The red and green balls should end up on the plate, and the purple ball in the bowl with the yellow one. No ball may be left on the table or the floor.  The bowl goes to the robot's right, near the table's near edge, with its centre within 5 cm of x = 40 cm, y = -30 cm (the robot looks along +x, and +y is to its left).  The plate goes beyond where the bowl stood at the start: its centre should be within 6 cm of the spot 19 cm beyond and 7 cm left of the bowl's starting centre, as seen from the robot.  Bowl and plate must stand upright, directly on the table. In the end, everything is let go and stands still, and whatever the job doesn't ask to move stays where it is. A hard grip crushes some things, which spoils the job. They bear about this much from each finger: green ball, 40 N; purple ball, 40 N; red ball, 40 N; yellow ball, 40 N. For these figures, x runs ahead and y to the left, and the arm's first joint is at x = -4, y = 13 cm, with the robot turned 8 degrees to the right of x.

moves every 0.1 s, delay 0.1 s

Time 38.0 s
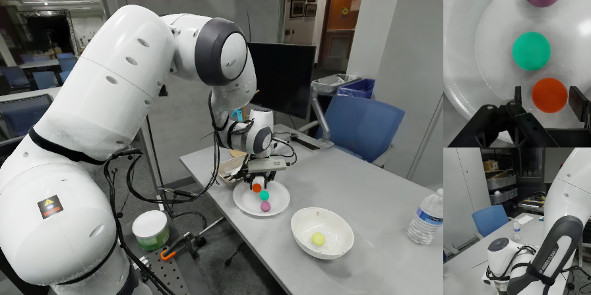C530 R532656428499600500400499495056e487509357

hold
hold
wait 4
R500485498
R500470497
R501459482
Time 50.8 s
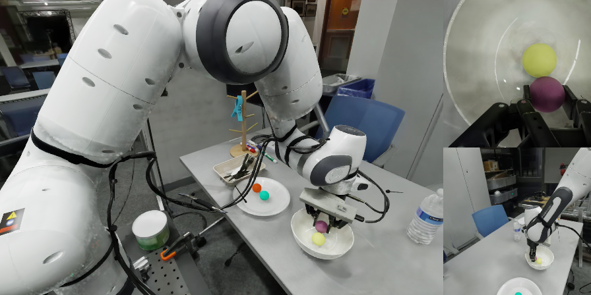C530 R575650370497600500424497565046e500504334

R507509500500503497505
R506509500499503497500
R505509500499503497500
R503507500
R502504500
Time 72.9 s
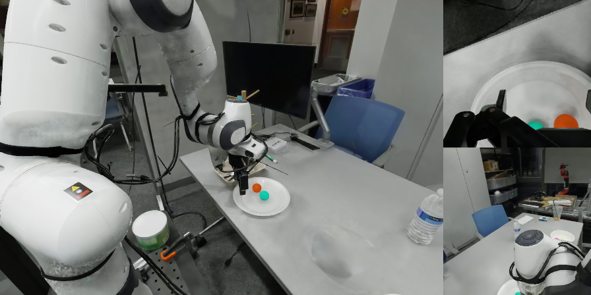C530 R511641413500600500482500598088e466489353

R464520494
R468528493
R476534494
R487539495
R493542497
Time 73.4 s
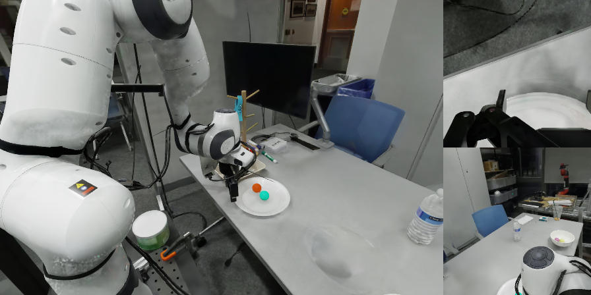C530 R502652411501600499481501598088e465493358

R499534500
R504524504
R512513508501503502500
R519505510502504502500
R529501513502508502500
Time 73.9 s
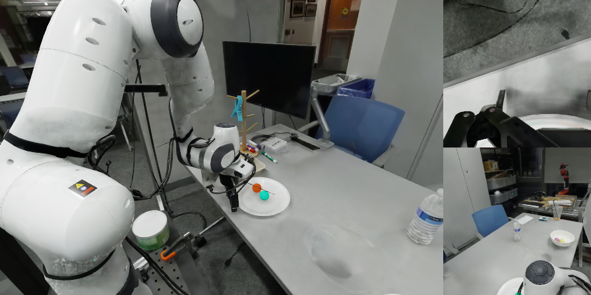C530 R504661411502600499482502598088e468500363

R535500514501510503500
R540500514500513504500
R543501514500514504500
R531502510500511503500
R531503509500511503500
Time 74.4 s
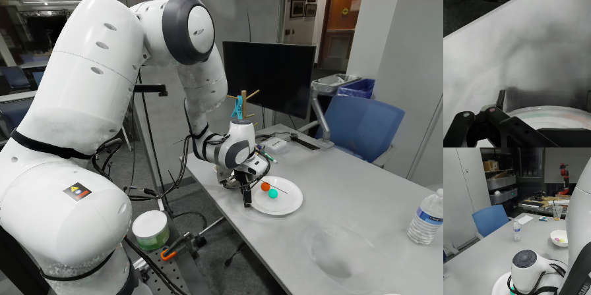C530 R520660416503600500494500600088e473504363

R532504508499512504500
R525503506499510504500
R530503506500510504500
R534503506500512504500
R527503504500510504500
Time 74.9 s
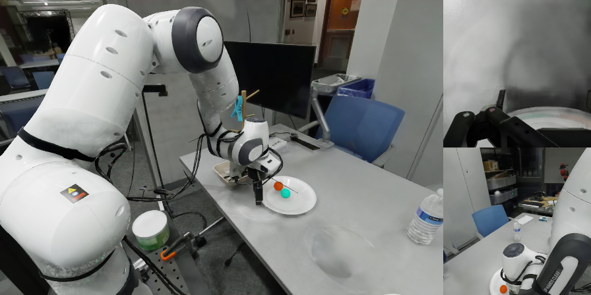C530 R532660418503600500506500600088e477508364

R531503504500511504500
R534503504500512504500
R526503503501510504500
R531503502501510504500
R534503501501511504500
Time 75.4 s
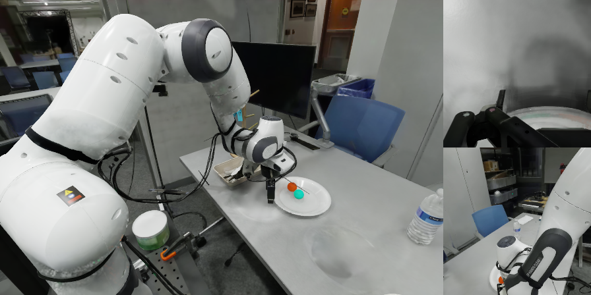C530 R545660419503600500517500599088e482513364

R527503501501510504500
R529503500501510504500
R528503500501510505500
R526503499501510505500
R525503499501509505500
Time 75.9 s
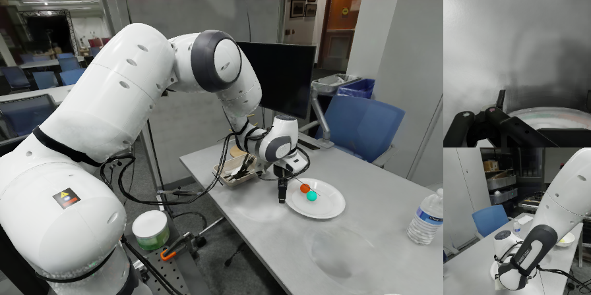C530 R558660418503600499528500596088e486518364

R521503499501508504500
R516503499501508504500
R512503500501507504500
R508503500501506505500
R507502500501505505500
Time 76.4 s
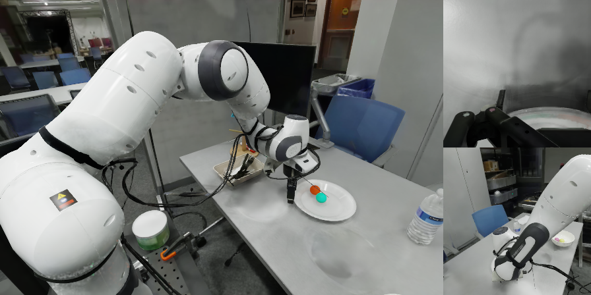C530 R565660418504600499534500594088e489522363

R506502499501505505500
R507502498502505504500
R506502498502505504500
R504502498502504505500
R501502498501503505500
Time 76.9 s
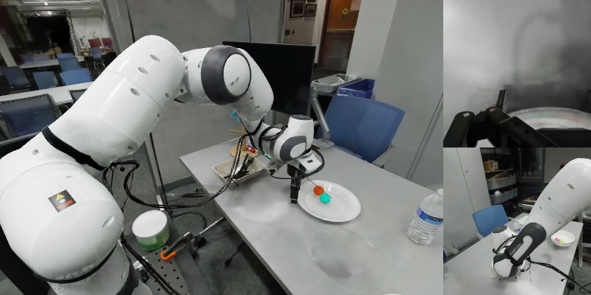C530 R569661417504600499537500593088e490524363

R499501499501503505500
R497501499501502504500
R496501499502502504500
R496501499502502504500
R497501499501502504500
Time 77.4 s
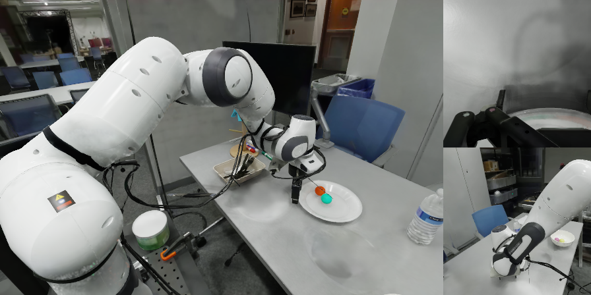C530 R569661417502600499539500592088e491524363

R498501500501500503500
hold
R498501502
R498501502
hold
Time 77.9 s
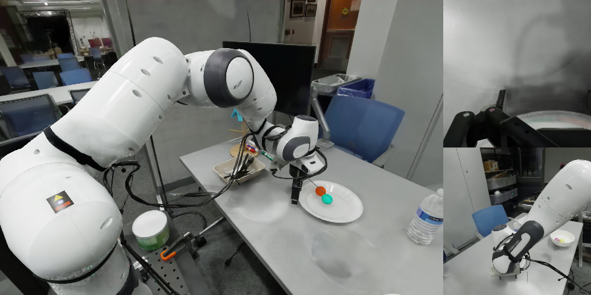C530 R569661417500600499540501592088e491525363

hold
hold
R494489502
R487479505
R484460506
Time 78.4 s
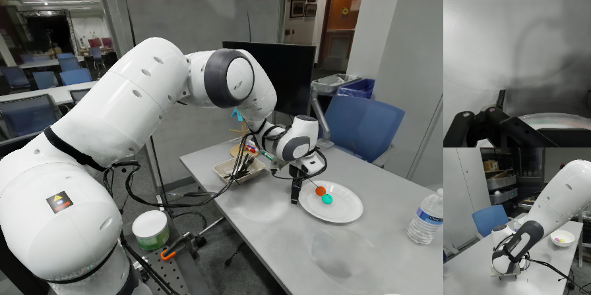C530 R568661418500600500539500592088e491523362

R481442504
R478430501
R478425496
R481445490497502500500
R485467486497503499500
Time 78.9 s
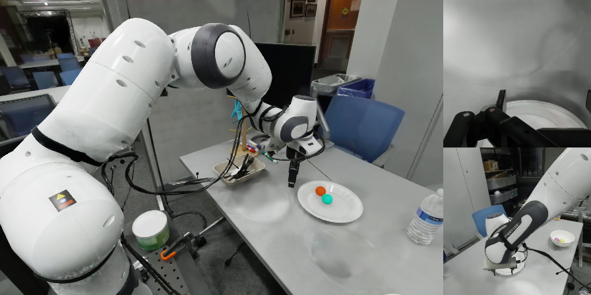C530 R565640424498600503537498593088e487513360

R489486484496503499500
R492496484496503498500
R494498486496503498500
R495496488496503498500
R497495492497502497500
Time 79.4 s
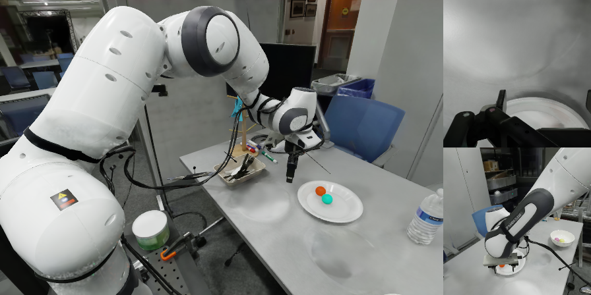C530 R562638421498600501538500592088e484508359

R498494495499502498500
R499496498
R501498499
R502500500
R502502501
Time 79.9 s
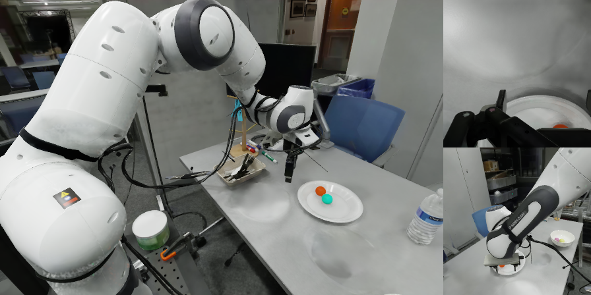C530 R561636420499600500540500592088e483506359

R502502502
R502502502
R501502502
R501502502
R501502502
R501502502
R501502502
R501502502
R501502502
R501502502
R501502502
R501501502
